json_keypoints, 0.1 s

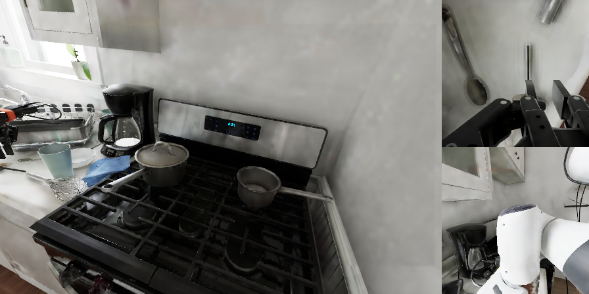R 320 323 87, 0 1 -100, -91 -42 -1, 23. Camera 123 -601 480, 83 34 -44, 42 -90 11
{"arm": {"points": [319.7, 321.9, 206.6, 339.9, 331.9, 86.8, 300.5, 313.5, 86.5]}}

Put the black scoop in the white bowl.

{"arm": {"points": [327.1, 330.5, 203.4, 346.3, 340.5, 83.3, 307.0, 320.8, 83.4]}}
